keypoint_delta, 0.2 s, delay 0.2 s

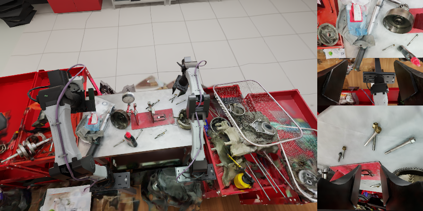R 91 892 622, -27 96 12, 88 29 -37, 35. L -362 666 380, -6 88 47, 100 2 10, 87. Camera 974, -2 86 51, 100 3 0

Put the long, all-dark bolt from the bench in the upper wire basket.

R422515497519509489490497481
